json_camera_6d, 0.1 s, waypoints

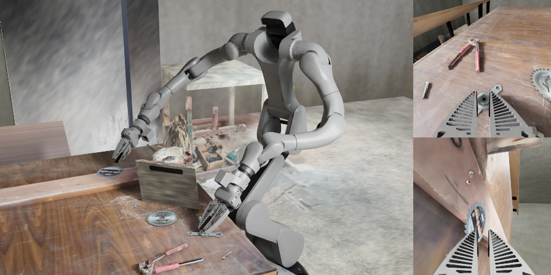R -415 97 2166, -40 69 -60, -20 -71 -68, 22. L -5 322 1669, -58 77 -26, -66 -25 71, 26. Base. Camera 903, 0 -94 -34
{"right": {"position": [-0.415, 0.097, 2.166], "rotation": [0.897, 0.152, -0.415, -0.196, -0.705, -0.681], "gripper": 0.022}, "left": {"position": [-0.005, 0.322, 1.669], "rotation": [-0.486, -0.580, -0.654, -0.655, -0.253, 0.712], "gripper": 0.026}, "base": [0.000, 0.000, 0.000]}

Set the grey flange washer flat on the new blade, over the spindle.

{"right": {"position": [-0.406, 0.102, 2.192], "rotation": [0.913, 0.143, -0.383, -0.168, -0.722, -0.671], "gripper": 0.023}, "left": {"position": [-0.005, 0.322, 1.670], "rotation": [-0.487, -0.569, -0.662, -0.659, -0.258, 0.706], "gripper": 0.026}, "base": [0.000, 0.000, -0.001]}
